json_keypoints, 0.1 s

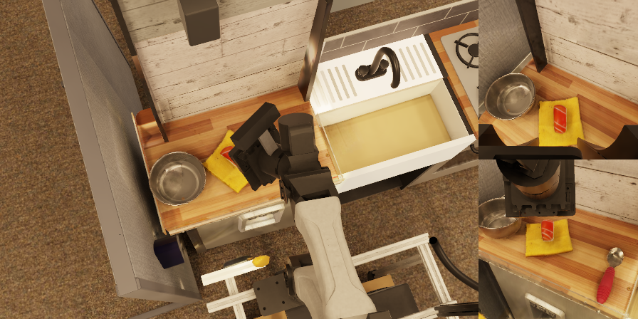R 255 32 114, 64 40 -66, 50 -87 -4, 53. Camera -32 150 1088, 29 -9 -95, -30 -95 0
{"arm": {"points": [177.8, -16.2, 192.5, 236.5, 63.2, 115.2, 272.9, 0.2, 112.4]}}

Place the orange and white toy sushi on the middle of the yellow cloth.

{"done": true}
